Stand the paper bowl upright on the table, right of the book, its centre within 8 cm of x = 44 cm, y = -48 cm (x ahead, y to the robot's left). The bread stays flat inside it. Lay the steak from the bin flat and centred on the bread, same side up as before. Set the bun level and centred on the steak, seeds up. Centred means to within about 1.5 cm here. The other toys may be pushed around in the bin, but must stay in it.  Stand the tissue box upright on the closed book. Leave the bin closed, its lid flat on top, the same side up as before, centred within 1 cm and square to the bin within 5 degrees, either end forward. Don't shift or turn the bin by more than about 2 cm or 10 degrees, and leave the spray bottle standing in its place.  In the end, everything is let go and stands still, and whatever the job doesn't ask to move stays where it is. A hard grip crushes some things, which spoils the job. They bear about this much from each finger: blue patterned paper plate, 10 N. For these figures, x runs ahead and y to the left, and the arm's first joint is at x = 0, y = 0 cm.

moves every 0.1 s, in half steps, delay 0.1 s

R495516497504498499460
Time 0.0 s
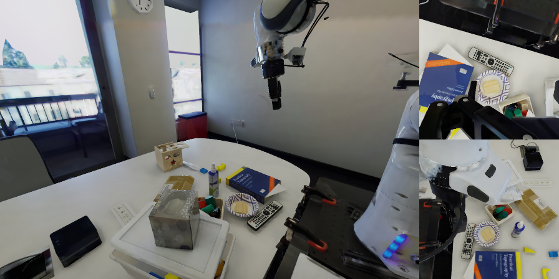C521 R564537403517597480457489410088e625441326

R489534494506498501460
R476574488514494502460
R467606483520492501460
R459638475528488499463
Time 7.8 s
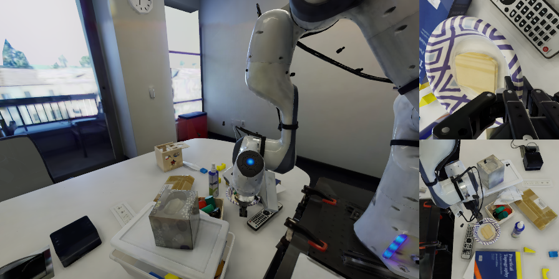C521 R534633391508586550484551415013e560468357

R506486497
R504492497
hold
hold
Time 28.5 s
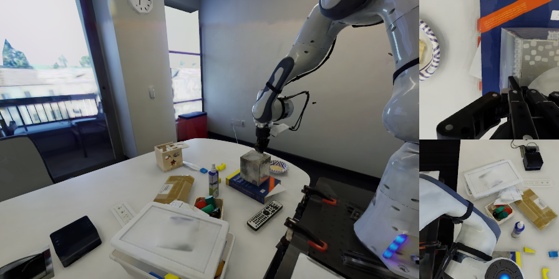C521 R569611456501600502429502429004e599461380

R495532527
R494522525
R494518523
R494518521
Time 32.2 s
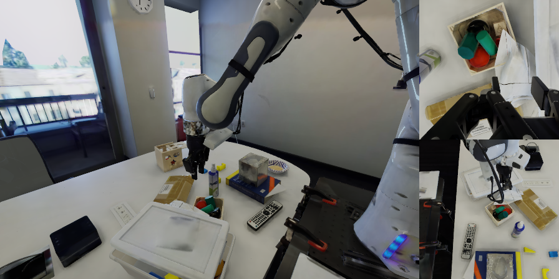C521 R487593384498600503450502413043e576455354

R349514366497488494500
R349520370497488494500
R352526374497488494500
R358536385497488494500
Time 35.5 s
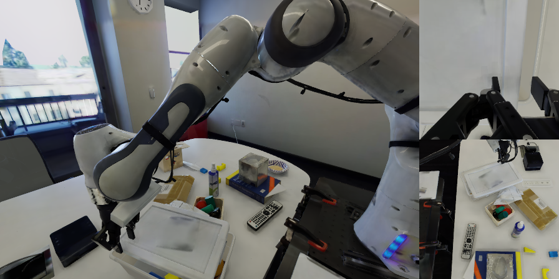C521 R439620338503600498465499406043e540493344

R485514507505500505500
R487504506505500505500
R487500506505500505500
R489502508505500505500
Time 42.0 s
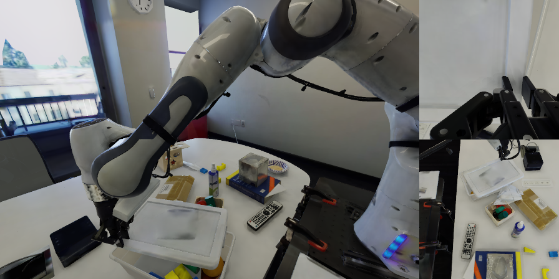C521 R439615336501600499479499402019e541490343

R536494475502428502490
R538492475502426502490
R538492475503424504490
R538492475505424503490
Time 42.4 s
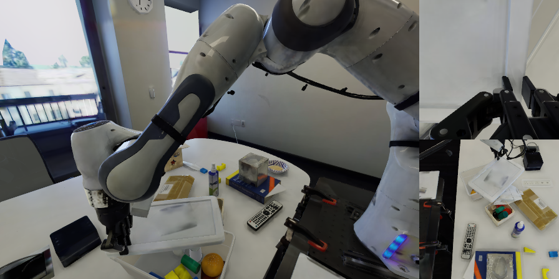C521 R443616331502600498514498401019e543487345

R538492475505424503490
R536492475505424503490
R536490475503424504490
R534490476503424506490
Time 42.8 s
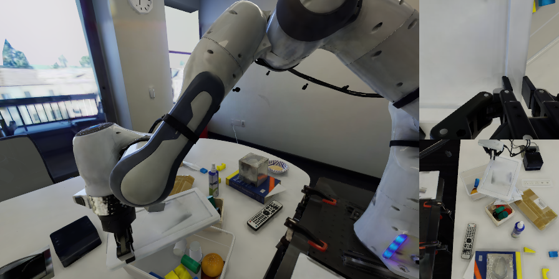C521 R449616326502600499550498414019e544485347

R531492478503426506490
R529492481503430506490
R522494486503440506490
R514496489503448506490
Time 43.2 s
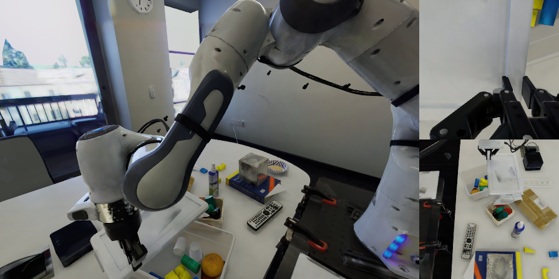C521 R454616321502600499578497437019e546483348

R509506494503464506490
R506516497503476506490
R500526500503488506490
R494534501503492506490
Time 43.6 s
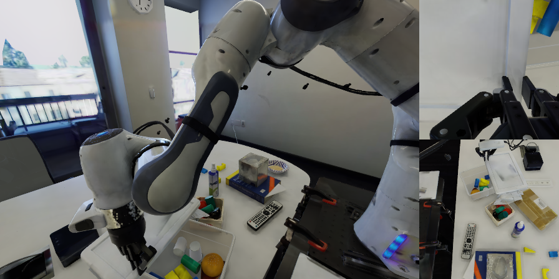C521 R457617320502600499587497451019e546482349

R489530504503496506490
R485522505501496506490
R482514503503498506490
R480508503503498506490e495508493
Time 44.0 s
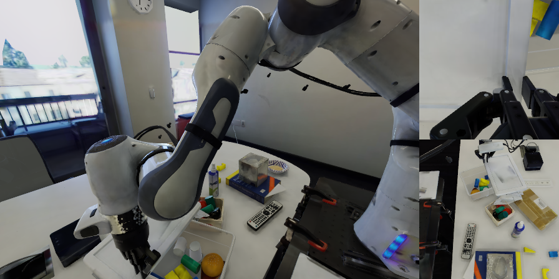C521 R458621320503600499588497453019e546484349

R480504503503498508490
R480504503503498508490
R484504501503498506490
R488502500
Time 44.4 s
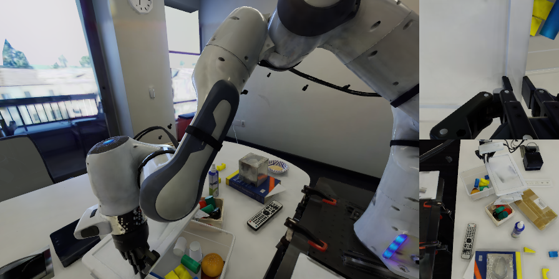C521 R457621320501600499588499453019e546484349

R492502499
R492502501
R494502501
R496502501
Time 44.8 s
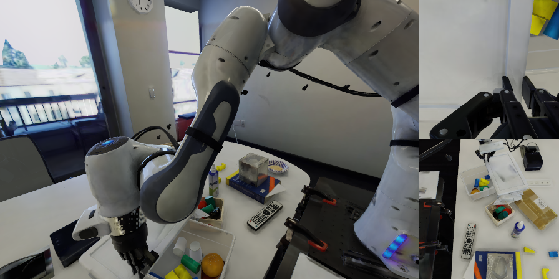C521 R456621320500600500589500454019e545484348

hold
hold
hold
hold
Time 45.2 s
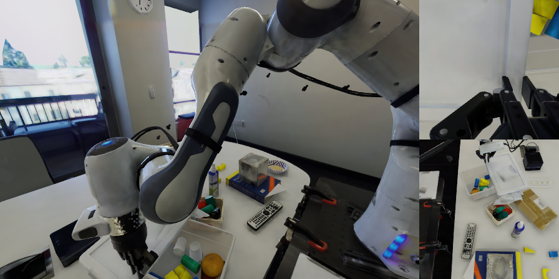C521 R456621320500600500589500454019e545484349

hold
hold
R500500500500500500540
R502500500500500500540
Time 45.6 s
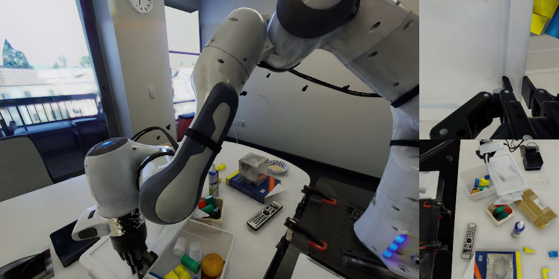C521 R456621320500600500588500453019e545484349

R502480500500500500540
R502462500500500500540
R524438508500510498540
R549418516500522498539
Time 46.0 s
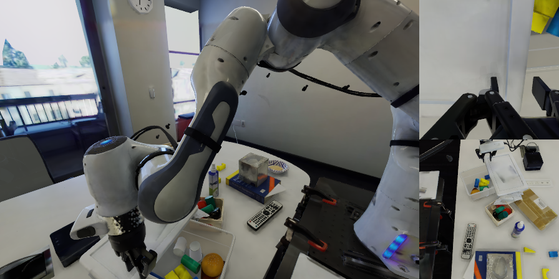C521 R454620320498600500588502453050e546483349

R595430532499542496530
R633448544499560494521
R661468549497570494512
R671480551497576496500
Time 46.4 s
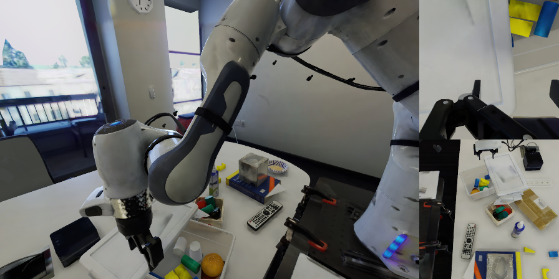C521 R461613324498600501577502436082e551475349

R676490555497578496500
R676494555498578498500
R654508544498578498500
R632522536498578498500
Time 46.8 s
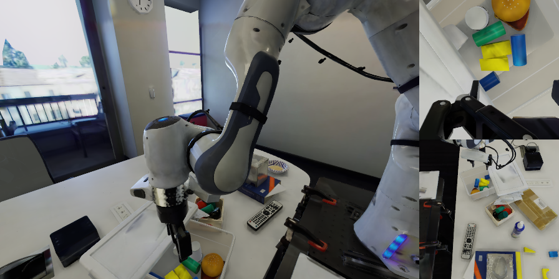C521 R481614332499600501547501412084e559466349

R595550522498578498500
R565574509498578498500
R540592499498568498500
R525606492498558498500
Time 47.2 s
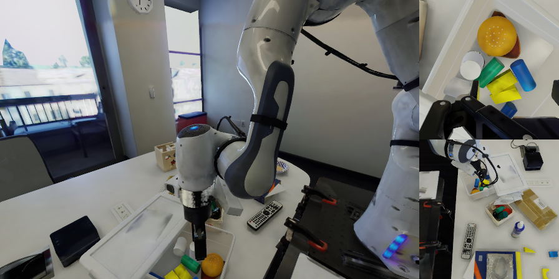C521 R493621336499600501511501401084e560465347

R517612493498538498500
R508612497498522498500
R502598500498512498500
R498582502498508498500
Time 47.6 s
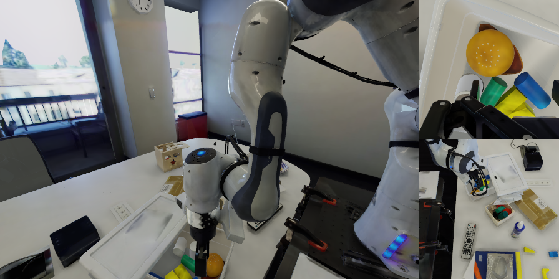C521 R496636335499600501493500400084e551473343

R499554504
R499530504
R501514504
R502504502
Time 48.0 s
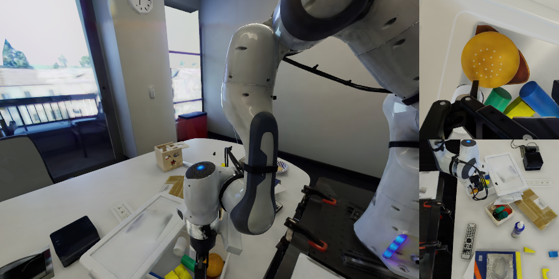C521 R495644335500600500491500400084e546480343

R504502501
R506502501
R506502501
R506502499
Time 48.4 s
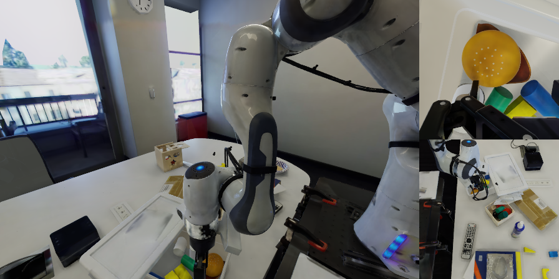C521 R495644336500600500490500400084e546480343

R506502499
R506502499
R504500499
hold
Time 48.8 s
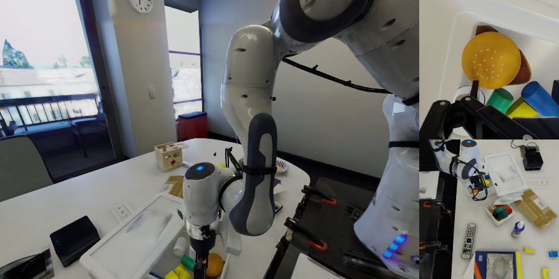C521 R495644336500600500489500401084e546481343

hold
hold
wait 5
R489498506
R479500510
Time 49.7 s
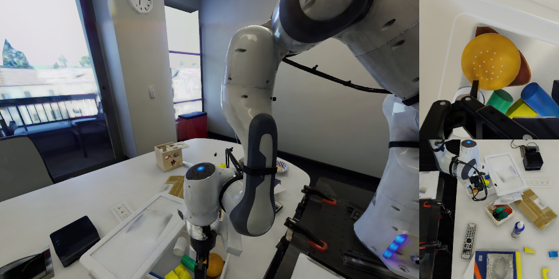C521 R496645335500600500490500401084e546481343

R468502514
R456504516
R452508518
R452512516
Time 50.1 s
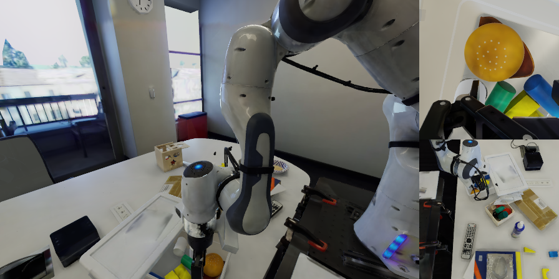C521 R493644337499600500490500401084e546481343

R461514511
R471514507
R482512503499496496500
R492508499499494496500
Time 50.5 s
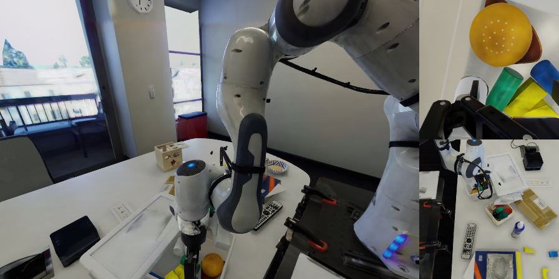C521 R488644339498600500490500400084e545482345

R513508496499476496500
R531508493499458496500
R543508492499450496500
R547506492500450498500
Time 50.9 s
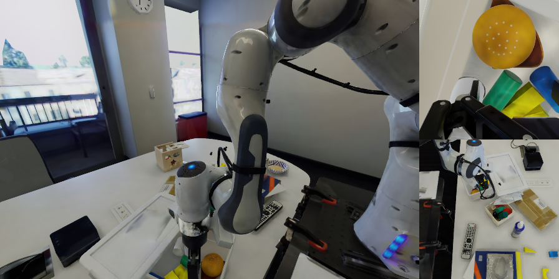C521 R490645338499600500503500400084e545483345

R532500495500464500500
R518496499500478500500
R507494503500490500500
R501492504500494500500
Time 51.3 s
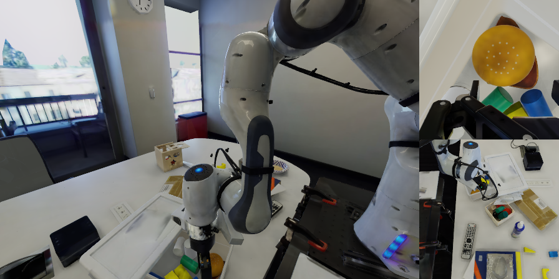C521 R495646337500600500519500402084e545483346

R499492504
R499492504
R499492504
R498492502
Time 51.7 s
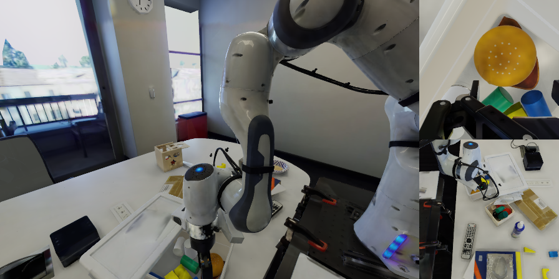C521 R495646337500600500521500402084e546483346

R500494500
R502498498
R504500497
R506500499
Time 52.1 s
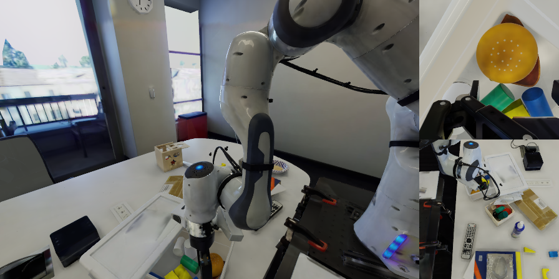C521 R495645338500600499522499402084e546482348

hold
hold
hold
hold
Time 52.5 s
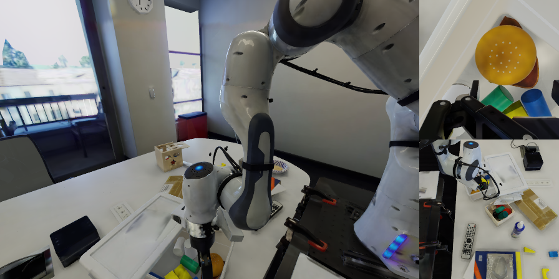C521 R495645337500600500522500402084e546482347

hold
R500508500500504502500
R500518500500508502500
R500528500500506502500
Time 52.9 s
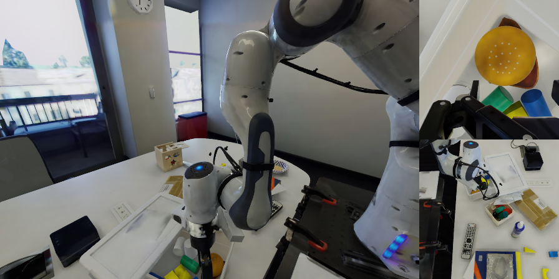C521 R495645337501600500520500402084e546482347

R498538500
R496544499
R491548497
R486542498
